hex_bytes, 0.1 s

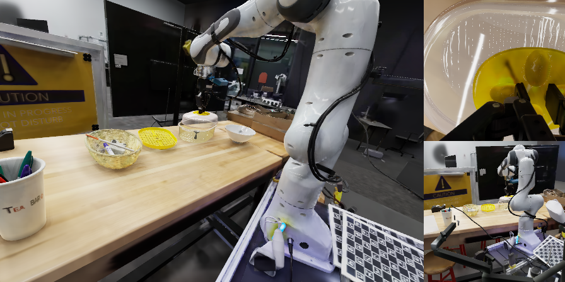R -23 193 898, 2 100 0, -35 1 -94, 23. Camera 334, 6 36 93, 99 -16 0

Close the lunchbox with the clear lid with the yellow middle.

800800800800800800FF9
